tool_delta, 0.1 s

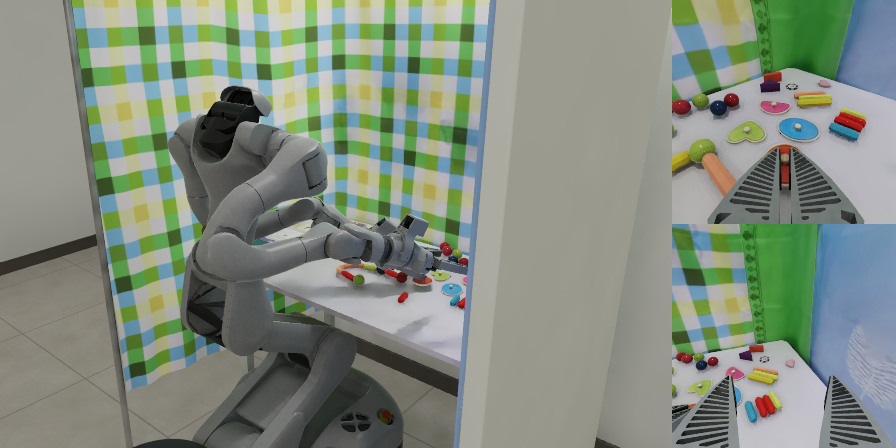R 310 649 1486, 81 35 47, 50 2 -87, 119. L 256 784 1696, 84 54 7, 9 -1 -100, 11. Camera 825, 0 34 94, 100 0 0

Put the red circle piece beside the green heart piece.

R500500500 L487497510500501500495
